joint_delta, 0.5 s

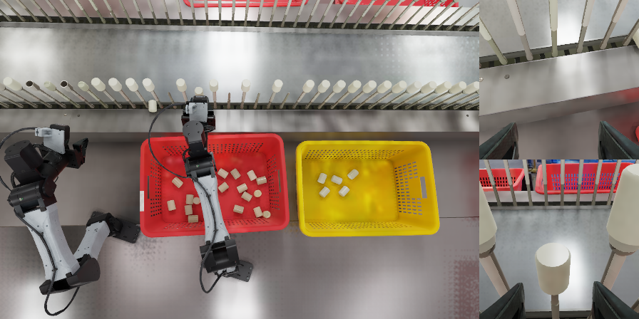R joints 32 105 93 -4 12 3, 504 37 189, 90 32 -29, 34 -94 1, 47. L joints 37 60 75 -59 20 18, 256 353 191, 75 12 -65, 17 -99 1, 56. Camera 202 -146 1081, 18 0 -98, 32 -95 6

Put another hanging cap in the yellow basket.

R490541539505490497499 L500500500500500500501
